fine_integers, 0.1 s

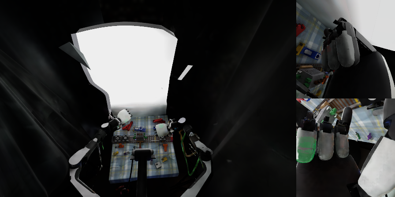R 500 -144 64, -34 1 -94, 0 -100 -1, 59, tips 51 120 67, 60 38 74, 27 85 -6, 44 78 -15, 57 75 -29. L 630 170 122, 17 -14 -97, 61 -76 22, 83, tips 33 -128 74, 38 -19 84, 19 -77 4, 34 -75 -9, 48 -74 -22. Camera -47 -45 1183, 64 0 -77, -3 -100 -3
50025,-14429,6442,-30824,38,5383,5854,5147,11973,6708,6002,3779,7395,2730,8486,-598,4414,7829,-1507,5725,7542,-2907,63043,17030,12236,27688,9874,1729,8349,3293,-12804,7436,3782,-1864,8402,1929,-7658,375,3432,-7543,-866,4806,-7430,-2232

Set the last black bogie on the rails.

50020,-14433,6435,-30823,30,5377,6383,5153,11936,6705,6003,3790,7393,2728,8485,-600,4414,7829,-1507,5724,7542,-2908,63968,18705,10303,28585,9383,2237,8059,3290,-12815,7435,3781,-1857,8402,1929,-7658,375,3431,-7543,-867,4806,-7430,-2232
